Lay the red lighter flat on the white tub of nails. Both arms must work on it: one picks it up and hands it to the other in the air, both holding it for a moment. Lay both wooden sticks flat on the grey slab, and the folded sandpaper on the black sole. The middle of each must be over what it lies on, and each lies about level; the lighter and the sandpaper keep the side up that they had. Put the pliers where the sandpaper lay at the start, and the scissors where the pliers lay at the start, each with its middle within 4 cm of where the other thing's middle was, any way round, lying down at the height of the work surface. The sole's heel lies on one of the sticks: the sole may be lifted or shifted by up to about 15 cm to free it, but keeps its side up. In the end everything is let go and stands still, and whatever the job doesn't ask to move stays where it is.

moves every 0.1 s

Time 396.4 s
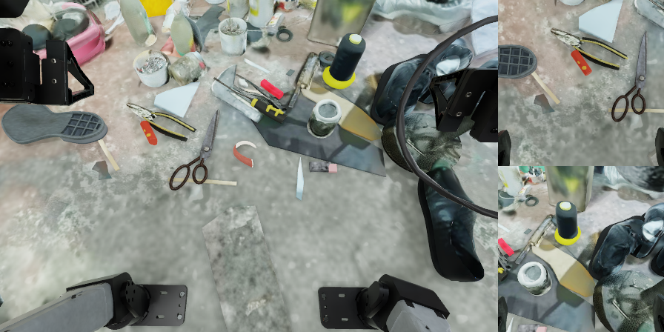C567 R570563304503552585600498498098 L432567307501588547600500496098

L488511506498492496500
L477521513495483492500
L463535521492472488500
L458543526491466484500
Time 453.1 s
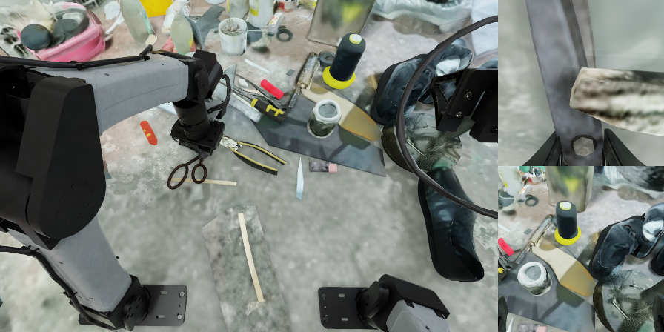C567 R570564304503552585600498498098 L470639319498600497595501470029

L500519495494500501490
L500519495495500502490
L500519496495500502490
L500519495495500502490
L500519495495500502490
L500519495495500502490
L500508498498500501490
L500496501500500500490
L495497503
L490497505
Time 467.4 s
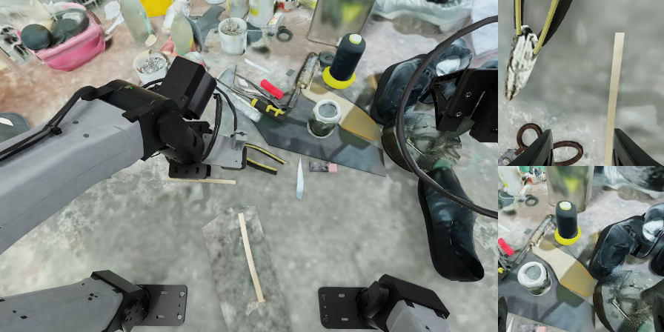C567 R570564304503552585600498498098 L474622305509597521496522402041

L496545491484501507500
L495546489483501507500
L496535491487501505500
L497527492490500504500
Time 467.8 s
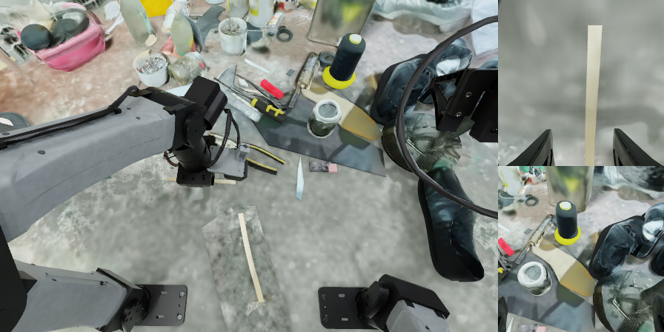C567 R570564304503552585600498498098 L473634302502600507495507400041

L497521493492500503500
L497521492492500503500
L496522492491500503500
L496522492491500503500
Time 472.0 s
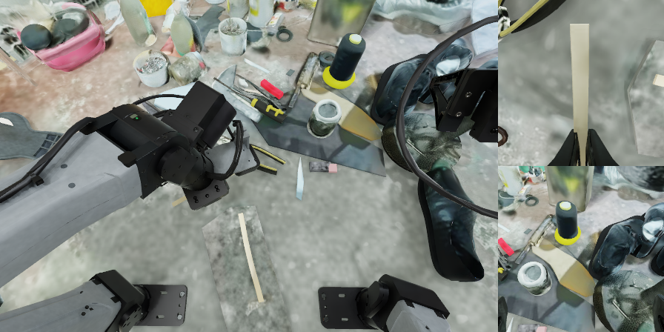C567 R570564304503552585600498498098 L481618290513597519549510413008

L511499465488448487500
L510500465488447488500
L510503464487447489500
L510505465486446489500
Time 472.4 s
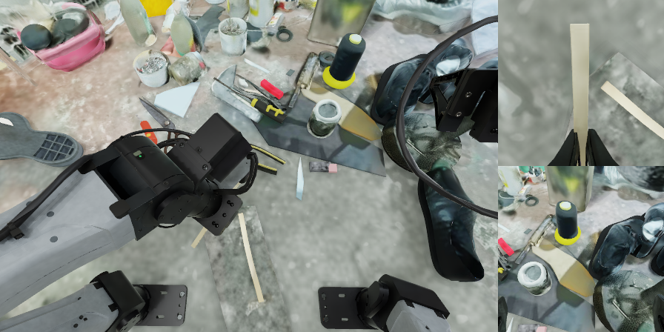C567 R570564304503552585600498498098 L484618280515598516579497439008

L509508465486446490500
L509510465485446491500
L508512467486447492500
L508513469486448494500
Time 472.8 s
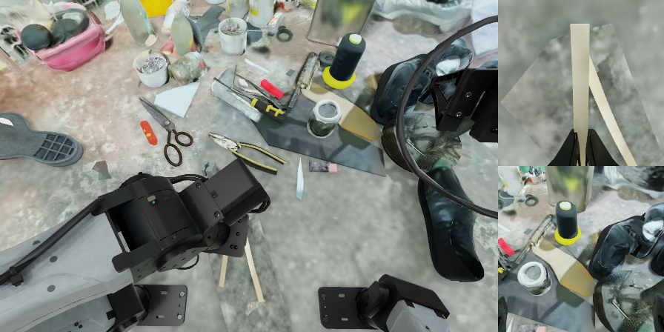C567 R570564304503552585600498498098 L488622266517598510598484488008

L503522475487456502500
L498531481487465509500
L493533489489476514500
L489530493491485515500
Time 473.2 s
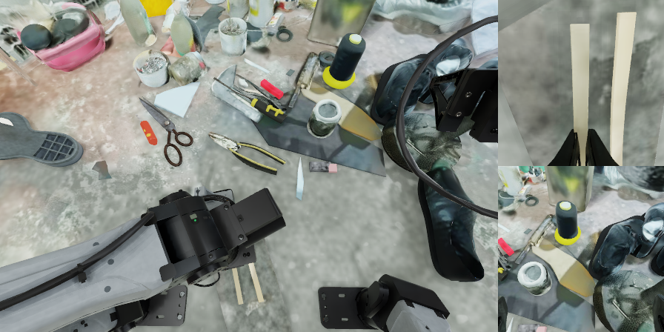C567 R570564304503552585600498498098 L488630259507600502598493521008

L490524496494492513500
L491522496495495512500
L493515498496497508500
L495509499498498505500
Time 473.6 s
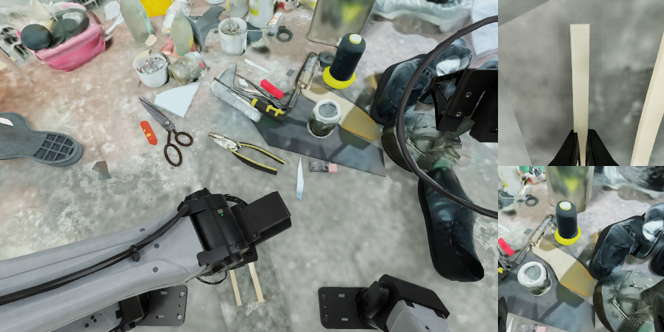C567 R570564304503552585600498498098 L486635258498600497597503525008

L496506500499498504516
L496506500499498504516
L498506500499498503510
L502507501
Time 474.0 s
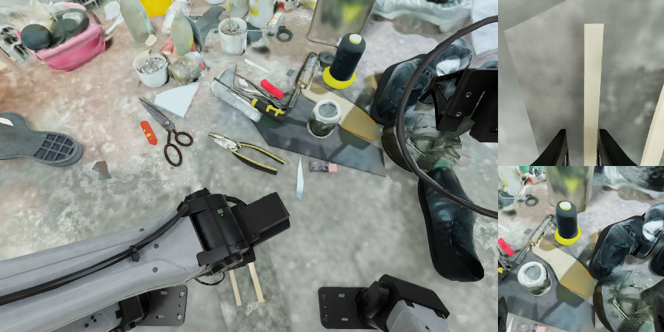C567 R570564304503552585600498498098 L485635258495600497597506525022

L502507501
L502507501
L502507501
L502507501
L502507501
L502507501
L502507501
L502507501
L502507501
L502507501
R488509509497498498495 L502501501500500499500
R475517519495497497495 L503494501502500497500
R463529530491496495491 L508480504506500489500
R461540535488499494493 L512465506510500481500
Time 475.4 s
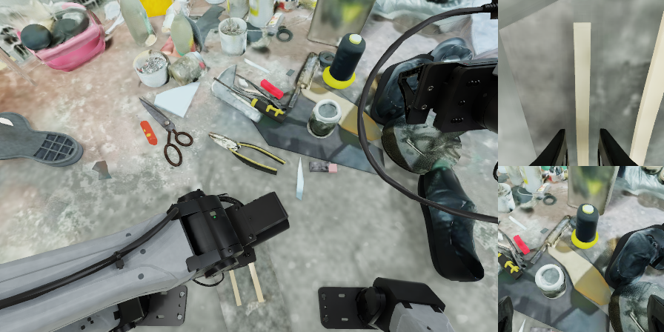C567 R558566310495554584599495509089 L487631258503600500597497525023

R463548539486500492489 L512457516515505476506
R465548540486501490492 L510458525519509476506
R466545540488499490489 L505469539524517482513
R465539543489497490493 L500479549529522489511
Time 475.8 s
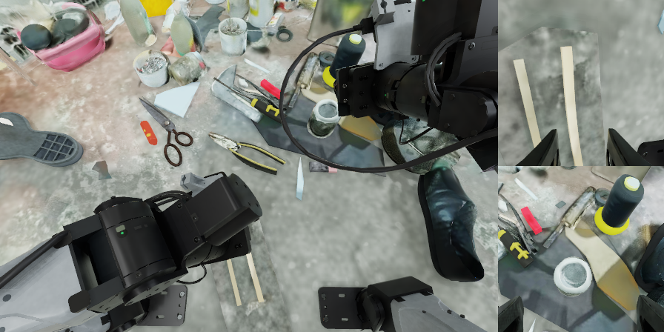C567 R543585324496570571598488518075 L492617268534591521592463513036

R464532547492494490489 L498487553532526495513
R462527550493492490492 L497490552535528498509
R463529551493489490489 L498494551536528501509
R463530552492487489492 L498498549537528503505
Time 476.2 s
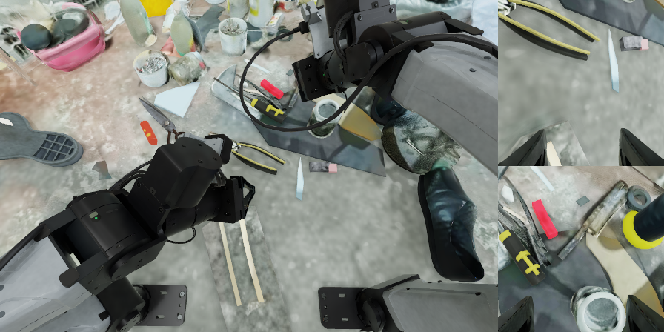C567 R530598340496579562594482529061 L494611288551573546586455477051

R464532553492485489489 L499503547538526505505
R464534554491482489492 L499509546538524506500
R465535555491480490489 L500516544537521508500
R465537555491478490492 L500519543536519509500
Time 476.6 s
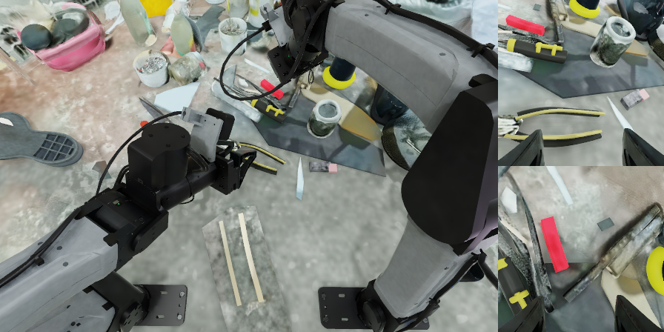C567 R521610359497586551586476545046 L495609308562544564578472443054

R466535552492478492490 L501521539533516510500
R468533548493478493493 L501523535530513510500
R477520531496484496500 L500521519518509509500
R485509516500489498500 L498519505507506508500
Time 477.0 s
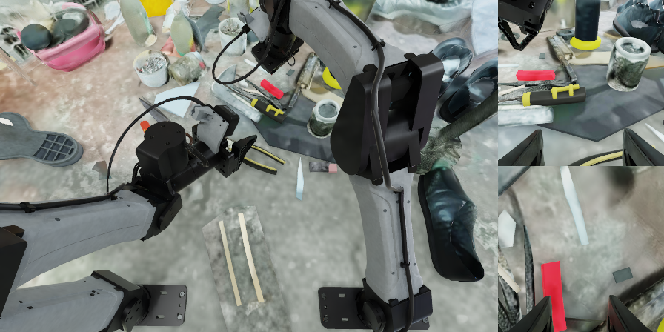C567 R514621372495591542575476561038 L496613319568528568571496430054

R491500504501493500500 L498509499503503505500
R492496502501496501500 L498504501502501502500
R493498501501497501500 L497506502
R494498502 L497507502
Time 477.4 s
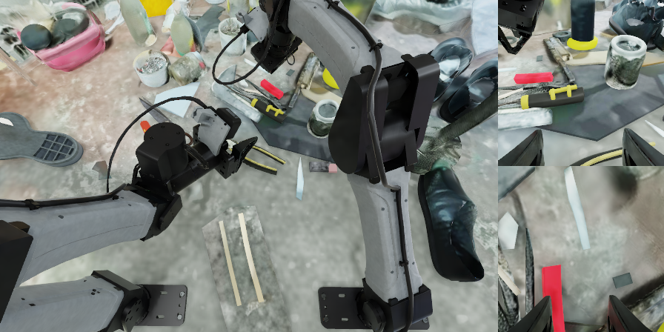C567 R513620373494591542573475563038 L496613319569527567570499429054

R494499501 L496507502
R494499501 L496507501
R494499501 L496507502
R494499501 L496507502
R494499501 L496506502
R494499501 L496507502
R495499501 L496506502
R496499501 L496506502
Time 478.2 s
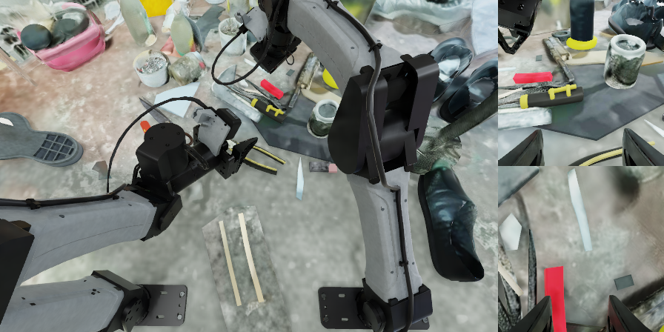C567 R512620373494591542573475564038 L496613319569527567570499428054

R497500501 L496506502
R497500501 L496506502
R497500501 L496507502
R498500501 L497506502
R498500501 L498504501
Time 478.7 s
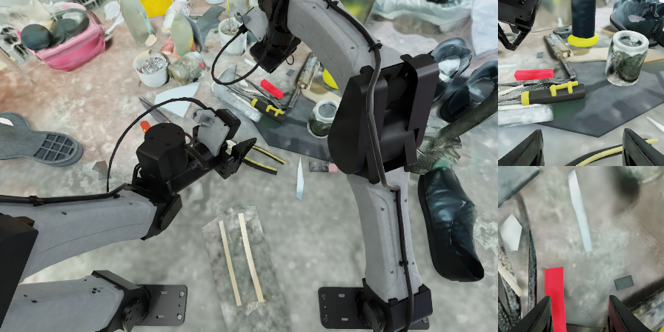C567 R512620373493590542572475564038 L496614319569528567570499429054

R498500501 L498502501
R498500501 L498502501
R498500501 L498502501
R498500501 L499502501
R498500501 L499502501
R498500501 L499502501
R498500501 L499502501
R498500501 L499502501
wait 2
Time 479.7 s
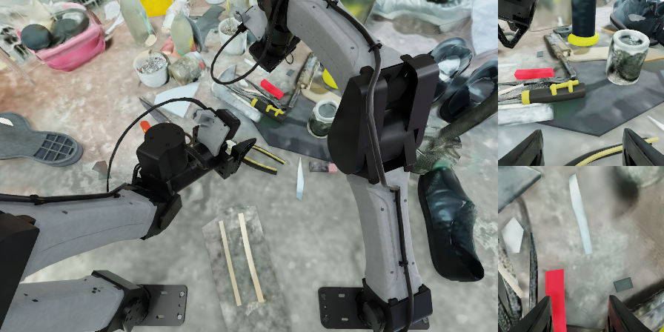C567 R512620373493590543572475565038 L496614319569528567570499429054

R500503500
R500503500
R500503500
R500503500
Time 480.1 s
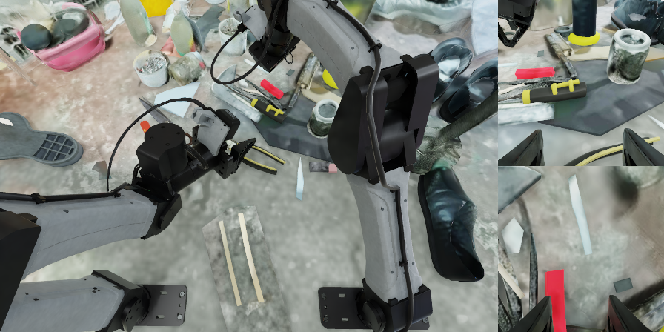C567 R512619373493590543572475565038 L496615319568528567570499429054

R500503500
R500503500
R500504499
R501505499
R501505499
R500521497495501498500
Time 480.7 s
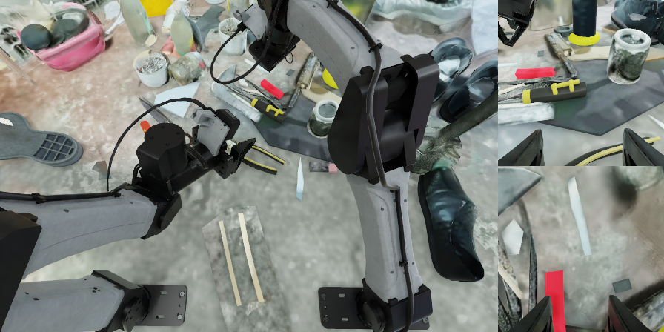C567 R511619374493590543572475564038 L495615319568528567570499429054

R500539495492502497500
R501548493490503496500
R503549491490503496500
R504537492492503497500
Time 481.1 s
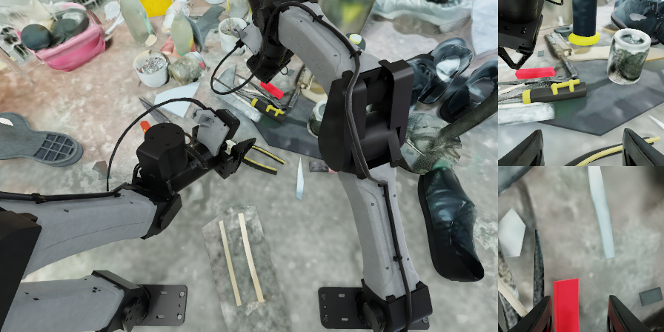C567 R510631373495593536572478566038 L495615319568528567570499429054

R505528492494503497500
R505526492494503497500
R506529491493502497500
R506533491493502497500
